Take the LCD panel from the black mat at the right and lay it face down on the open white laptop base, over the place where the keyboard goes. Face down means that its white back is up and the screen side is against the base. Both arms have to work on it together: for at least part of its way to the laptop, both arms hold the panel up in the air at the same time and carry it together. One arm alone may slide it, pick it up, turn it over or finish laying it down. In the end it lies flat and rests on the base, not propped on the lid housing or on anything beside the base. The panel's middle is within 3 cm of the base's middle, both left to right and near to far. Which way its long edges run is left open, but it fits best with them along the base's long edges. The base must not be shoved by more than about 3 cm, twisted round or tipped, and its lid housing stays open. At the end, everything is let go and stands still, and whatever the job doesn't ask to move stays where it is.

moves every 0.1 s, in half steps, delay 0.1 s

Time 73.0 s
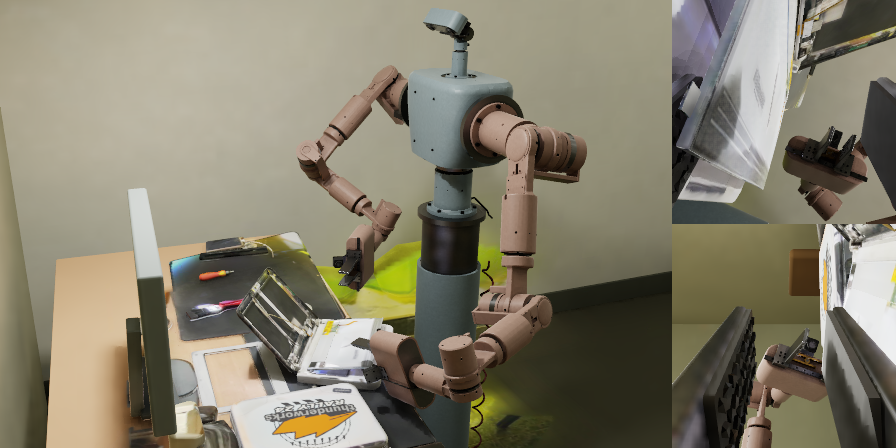C519 R504683668469500405501600499024e484645784 L513697600447525581465406506056e599664587

L517496478
L518498478
L518496476
L518496476
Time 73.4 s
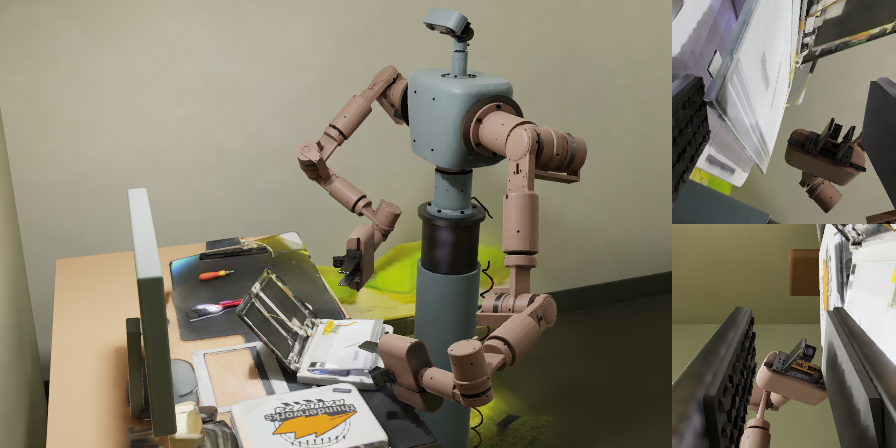C519 R504683668469500405501600499024e484645784 L517696596447525581465406506056e601663584

L518496476500498500500
L512498484
L518478476500496500500
L529458464500494500500
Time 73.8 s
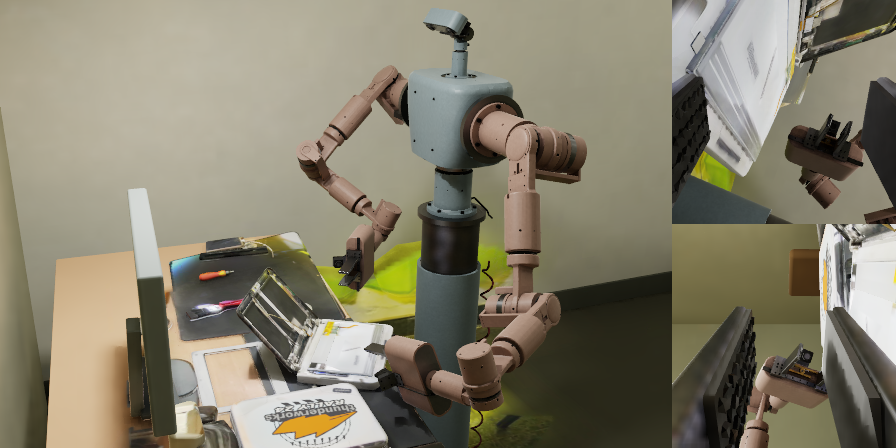C519 R504683668469500405501600499024e484645784 L520694591446525580466406506056e602661582

L529450464498494501500
L524446470498494501500
L514470485e507502504
L507492494e497504505
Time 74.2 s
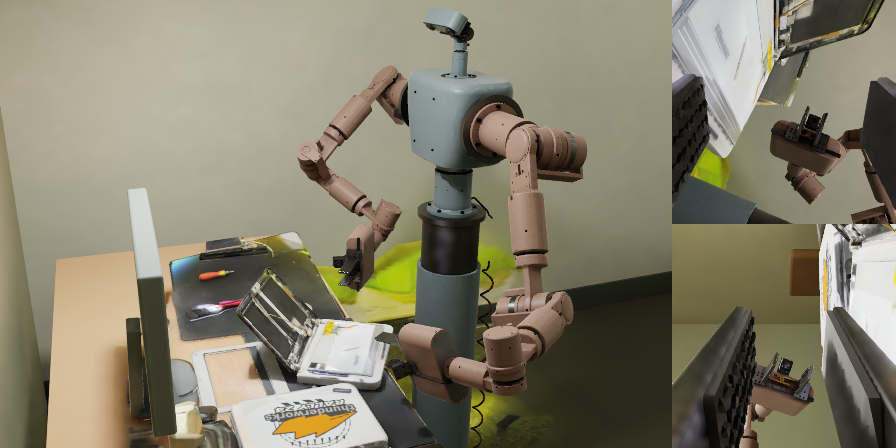C519 R504683668469500405501600499024e484645784 L525684585442525578466406505056e607660580

hold
hold
hold
hold
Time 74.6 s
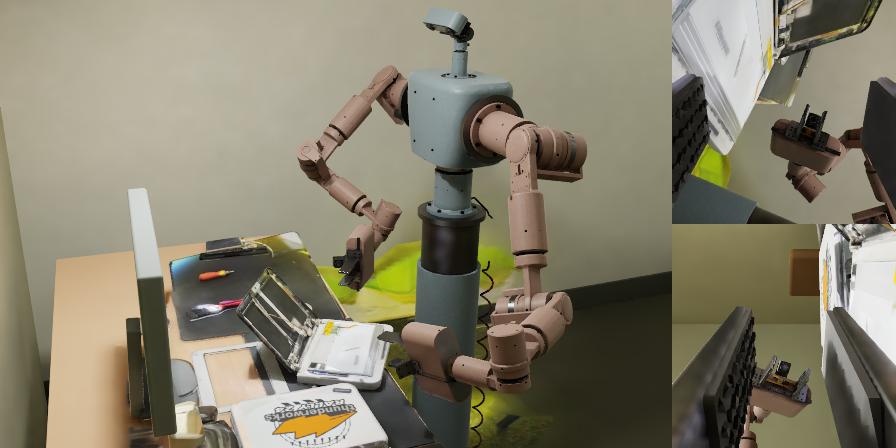C519 R504683668469500405501600499024e484645784 L526684585442525578466406505056e607660580

hold
hold
hold
hold
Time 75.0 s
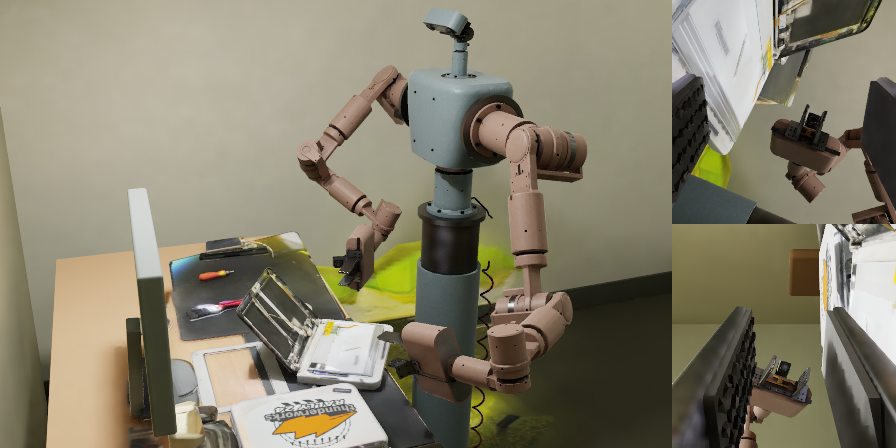C519 R504683668469500405501600499024e484645784 L526684585442525578466406505056e607660580

hold
hold
hold
hold
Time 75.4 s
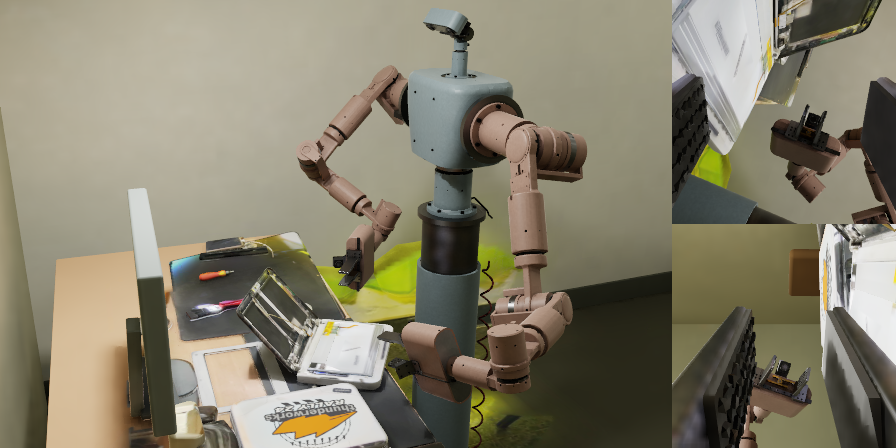C519 R504683668469500405501600499024e484645784 L526684585442525578466406505056e607660580

hold
hold
hold
hold
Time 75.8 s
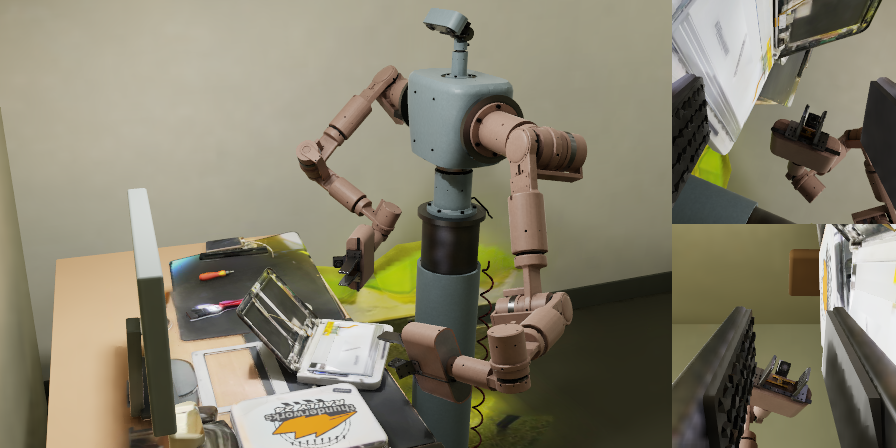C519 R504683668469500405501600499024e484645784 L526684585442525578466406505056e607660580

done
